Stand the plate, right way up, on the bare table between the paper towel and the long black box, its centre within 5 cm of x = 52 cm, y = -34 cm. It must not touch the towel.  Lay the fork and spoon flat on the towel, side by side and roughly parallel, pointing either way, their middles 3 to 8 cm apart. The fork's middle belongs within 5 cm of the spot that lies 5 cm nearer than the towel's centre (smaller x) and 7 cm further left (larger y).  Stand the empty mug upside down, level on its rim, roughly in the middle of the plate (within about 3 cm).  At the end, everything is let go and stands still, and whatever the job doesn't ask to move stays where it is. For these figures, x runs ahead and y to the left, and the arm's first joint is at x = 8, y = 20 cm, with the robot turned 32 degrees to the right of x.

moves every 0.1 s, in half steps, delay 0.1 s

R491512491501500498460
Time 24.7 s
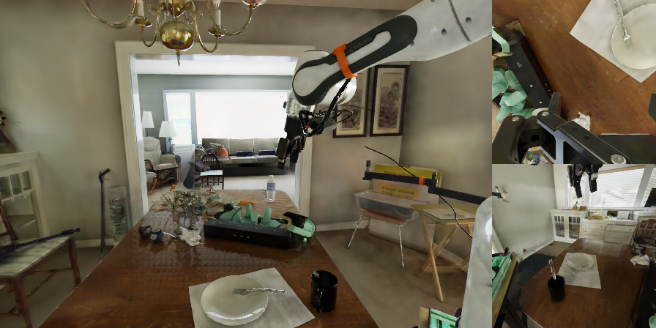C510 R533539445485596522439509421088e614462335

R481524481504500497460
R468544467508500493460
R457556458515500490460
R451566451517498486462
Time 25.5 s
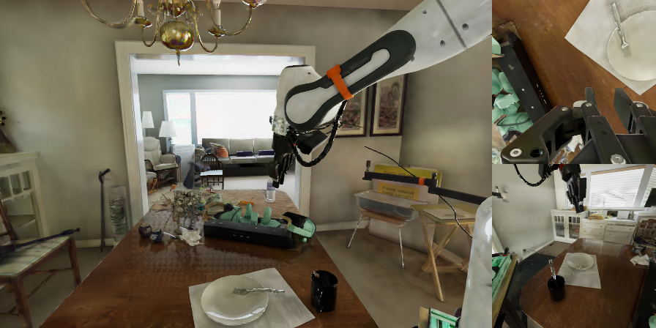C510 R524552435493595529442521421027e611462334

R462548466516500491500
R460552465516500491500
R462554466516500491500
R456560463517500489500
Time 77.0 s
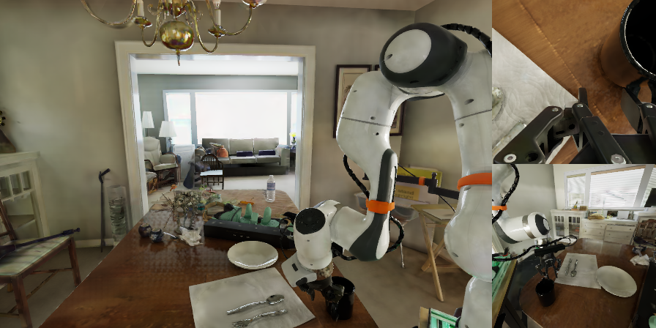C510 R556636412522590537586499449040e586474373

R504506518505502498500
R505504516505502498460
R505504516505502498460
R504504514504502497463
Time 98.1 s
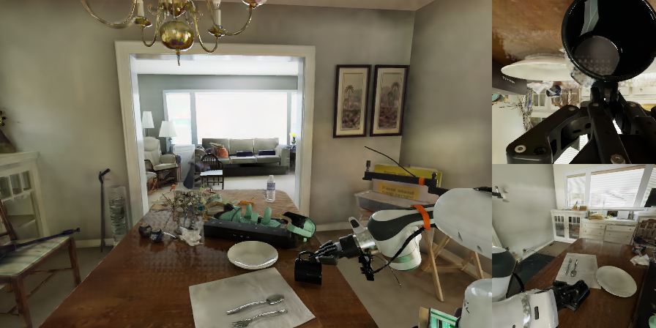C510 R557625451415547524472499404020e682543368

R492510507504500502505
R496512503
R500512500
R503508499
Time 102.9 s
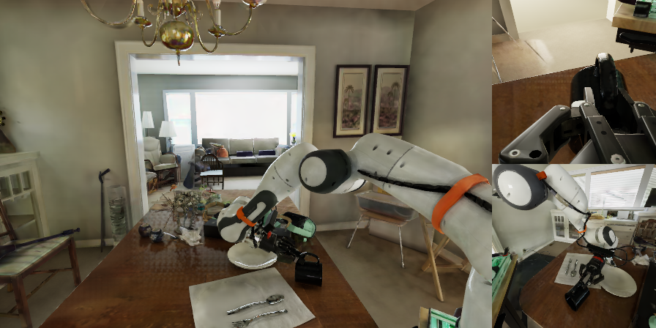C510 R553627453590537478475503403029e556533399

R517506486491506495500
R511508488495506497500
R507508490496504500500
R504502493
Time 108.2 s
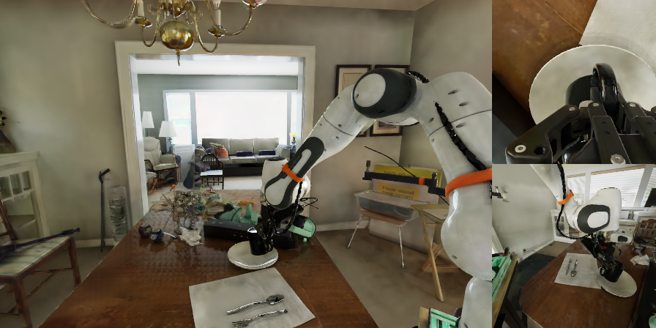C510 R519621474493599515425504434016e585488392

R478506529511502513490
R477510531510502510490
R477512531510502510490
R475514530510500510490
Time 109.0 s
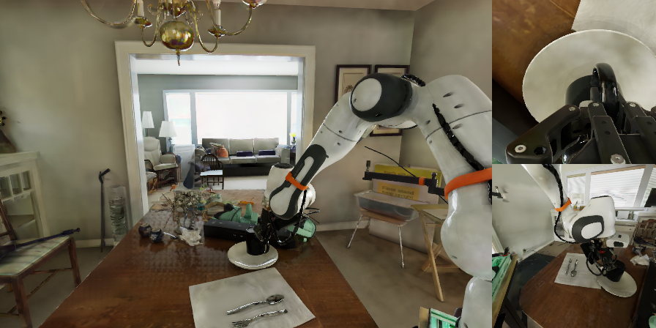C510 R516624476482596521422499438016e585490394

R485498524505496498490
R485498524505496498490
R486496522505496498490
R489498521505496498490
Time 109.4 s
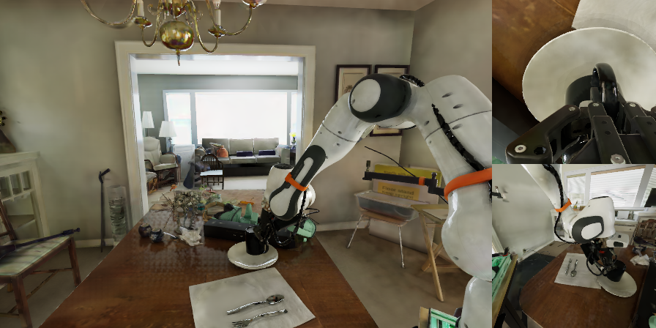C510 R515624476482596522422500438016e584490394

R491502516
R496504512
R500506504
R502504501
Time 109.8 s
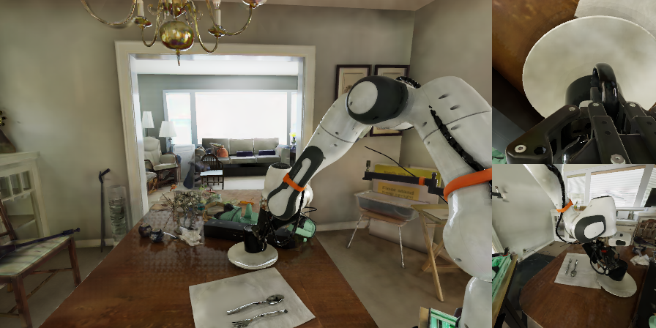C510 R514624479483595524423502436016e583491394

hold
hold
R501496498
R501496498
R501496498
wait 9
R498512499502502505490
R495526502504504509490
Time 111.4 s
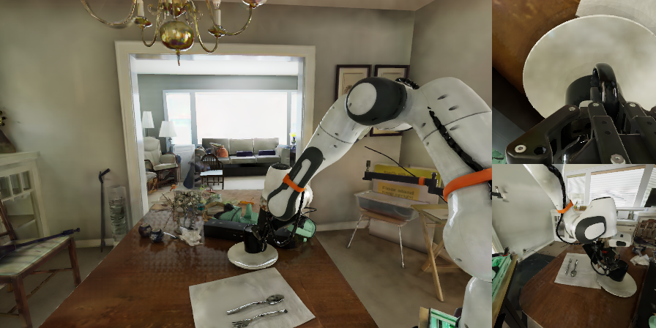C510 R514624479482595524423502436016e583492395

R496546500504504509490
R501566498503504506490
R501570498
R499564497
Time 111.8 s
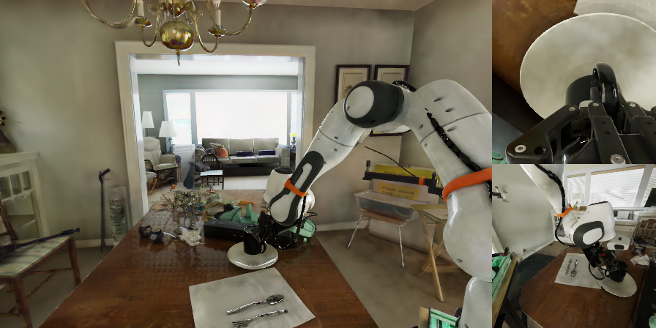C510 R514628479479594526422500437016e582494396

R496550500
R494536503
R492524507
R493518510
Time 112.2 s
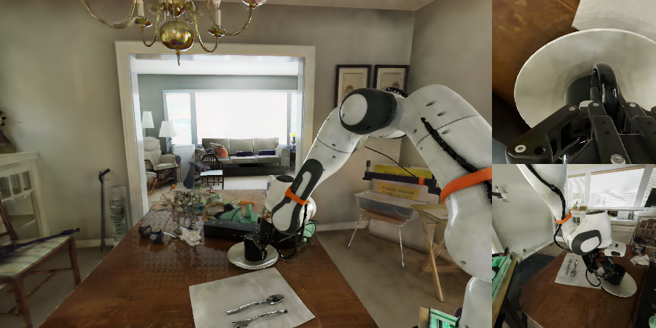C510 R514633478479594526422500437016e581497398

R493516510
R495516509
R495516509500500500524
R494516506500500500524
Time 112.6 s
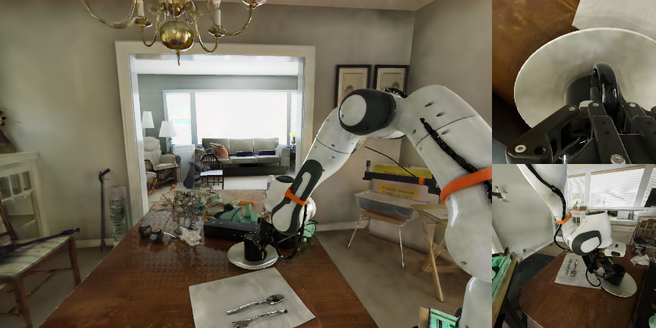C510 R514634479479594526422500438016e580497398

R494512506500500500524
R499512502498500499515
R502512496498500499505
R504510493
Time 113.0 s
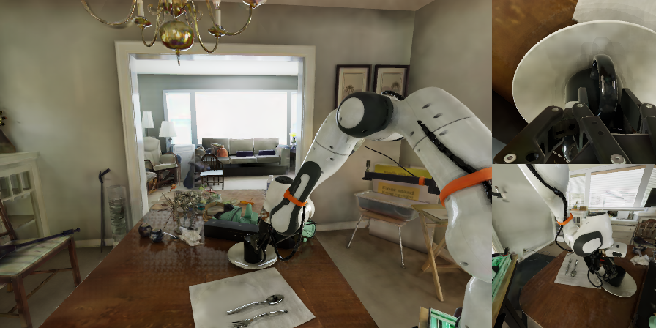C510 R513634480478594527422500438040e580499399

R504506493
R504502497
hold
hold
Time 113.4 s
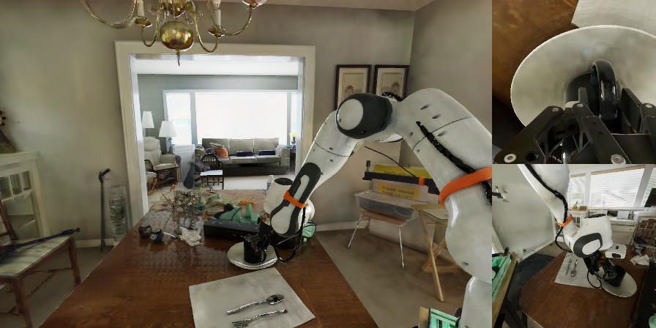C510 R513636479478594527422500438040e580499399

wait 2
R506482494
R510464490
R518428480500500500540
R523396469498500499540
R530364462496500498540
R535346455495500497536
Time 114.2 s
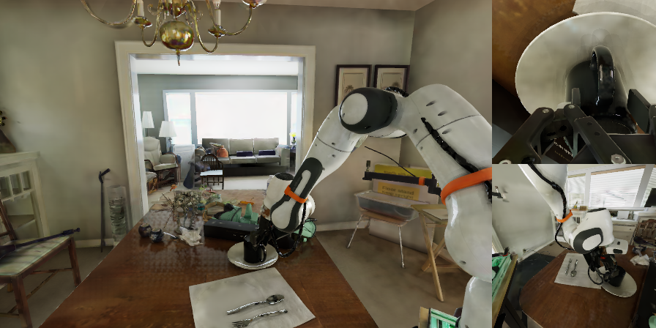C510 R513628480477593528422500438058e582495397

R537344452496500495526
R537350449496498495516
R533398452496496495507
R528444456494496494500
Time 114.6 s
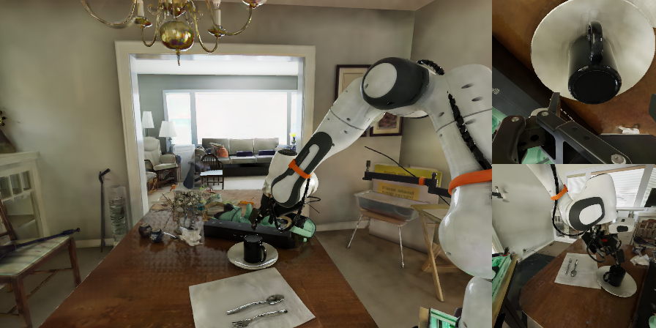C510 R514606479477593529421500439089e588483388

R525482461494496494500
R520500468493496496500
R515504472494496499500
R512500477494498499500
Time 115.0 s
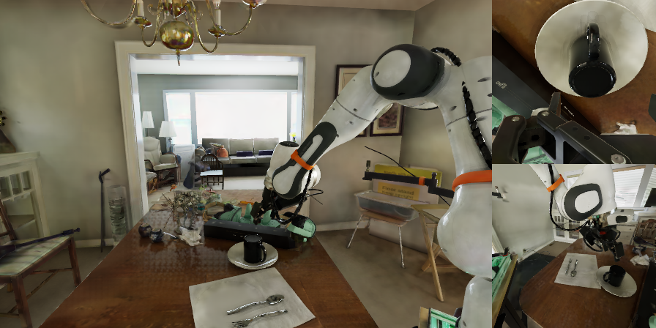C510 R516602477478593529421501439088e590479383

R512496482
R508492489
R504492493
R502494496
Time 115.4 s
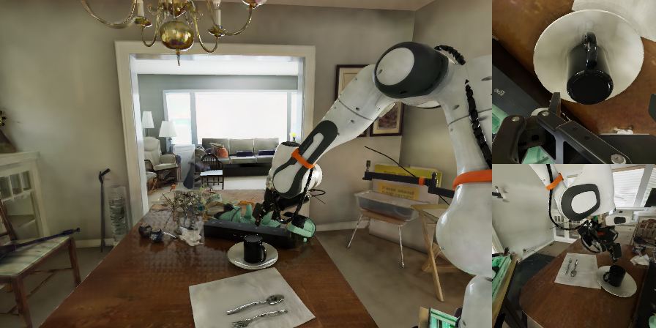C510 R518602474479594526422499438088e591478383

hold
hold
hold
R498502504
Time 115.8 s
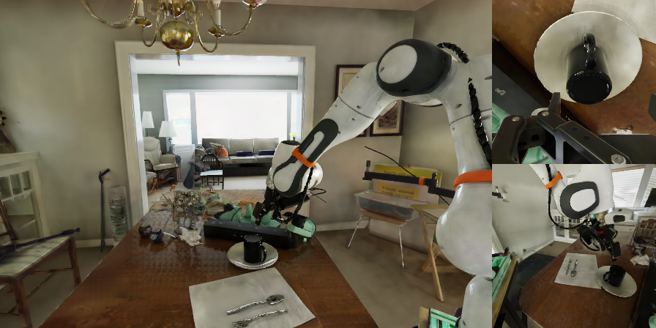C510 R518601474479594526422500438088e591477382

R498502504
R498502504
R498502504
R498502504
R496502503
R496502503
R496502503
R496502503
R496502503
R496502503
R496502503
R496502503
R496502503
R498502504
R498500504
R498500504
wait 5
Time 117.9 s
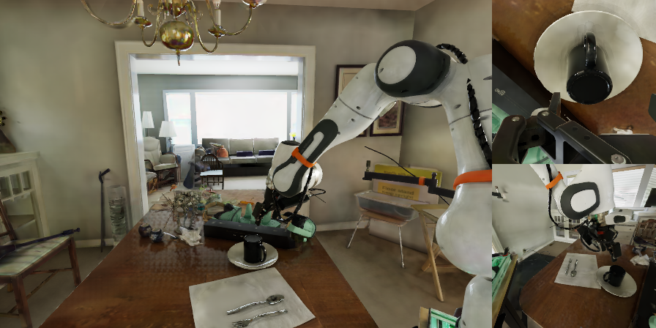C510 R518602474479594526421499438088e591478382

done
